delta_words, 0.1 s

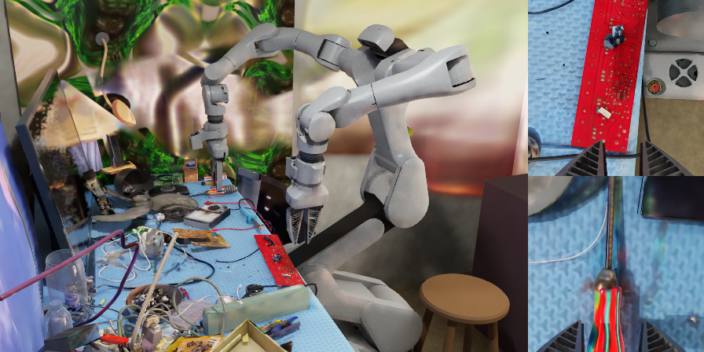R -173 777 2038, 0 100 0, -34 0 94, 44. L 96 686 1405, -6 98 16, 93 0 38, 27. Camera 817, 0 34 94, 100 0 0

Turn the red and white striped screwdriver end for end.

R up 44 near 1 tipaway 0 open 2 L tipaway 0 open 1
